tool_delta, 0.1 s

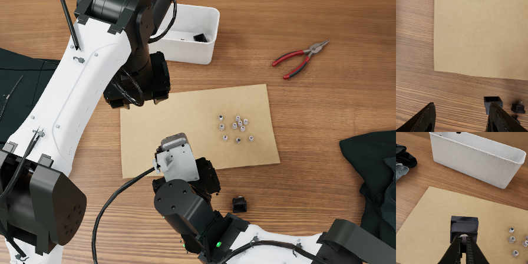R -52 776 320, -24 36 90, 94 -13 31, 7. L -110 711 388, -1 100 3, 98 1 21, 45. Camera 910, -2 91 42, 100 2 0

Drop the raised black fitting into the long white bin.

R500503512490516477493 L495511508501500500499
